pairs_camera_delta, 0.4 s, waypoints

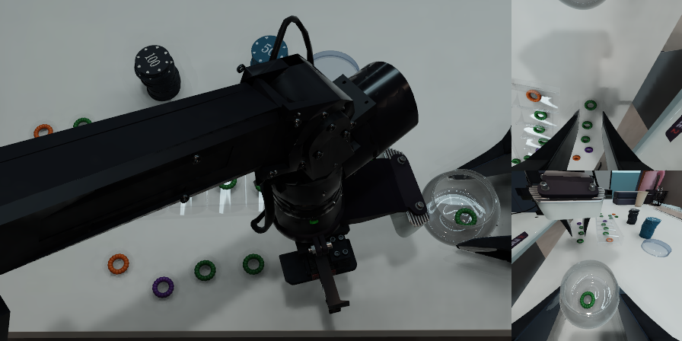R 206 37 706, -91 18 38, 1 -89 45, 74. L 49 73 687, 8 46 89, 23 86 -46, 34. Camera 685, -7 -45 -89

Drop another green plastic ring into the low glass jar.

R: position x=+0 y=+0 z=+0 grip=-41 | L: position x=-6 y=+6 z=+10 rotation rx=-0.2 ry=-1.6 rz=-0.5 grip=+1
